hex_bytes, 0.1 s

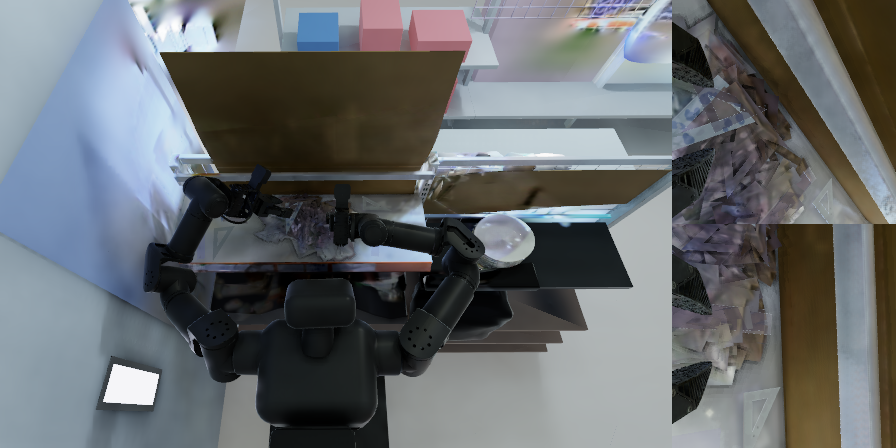R 17 1078 630, 2 77 63, 100 1 -4, 45. L -182 1087 670, 53 76 38, 71 -15 -68, 58. Camera 1161, 0 88 48, 100 0 0

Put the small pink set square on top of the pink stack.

8017D68037F97F380988A81480282780080080063D
